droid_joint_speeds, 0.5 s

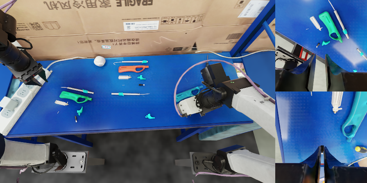R joints 15 76 42 -46 0 -96, 237 -284 59, 16 4 -99, 92 36 17, 5. L joints 11 89 85 -77 -5 -34, 269 357 189, 14 12 -98, 70 -71 1, 19. Camera 0 -5 702, 41 2 -91, 1 -100 -1

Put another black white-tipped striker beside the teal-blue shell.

[0.00, 0.11, 0.00, 0.00, 0.00, 0.00, 1.00, 0.00, 0.00, 0.00, 0.00, 0.00, 0.00, 0.80]
